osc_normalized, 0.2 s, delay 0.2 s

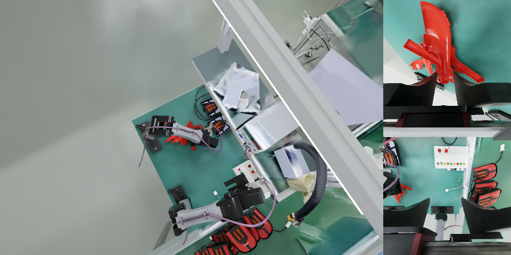R 275 -271 306, 46 1 -89, 1 -100 -1, 87. L 214 107 37, -1 41 -91, 2 -91 -41, 43. Camera 124 -100 1252, 11 20 -97, 88 -48 0

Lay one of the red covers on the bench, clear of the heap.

[0.000, 0.000, 0.000, 0.000, 0.000, 0.000, -1.00, 0.000, 0.000, 0.000, 0.000, 0.000, 0.000, 1.00]
